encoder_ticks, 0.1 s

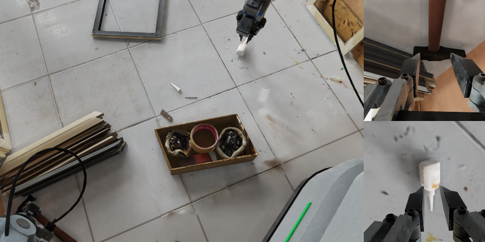R joints 7 49 -112 45 27 15 -32, 441 -487 59, 0 0 -100, 98 22 0, 20. L joints -1 -53 96 -53 56 -7 13, 582 364 59, 44 3 -90, -8 100 0, 36. Camera 219 147 864, 23 -30 -93, -78 -62 0
2126,2605,769,2564,2353,2219,1680,20,2033,1443,3139,1440,2687,1967,2195,36

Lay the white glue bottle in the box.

2091,2626,772,2525,2355,2236,1692,44,2033,1443,3139,1440,2687,1967,2195,36
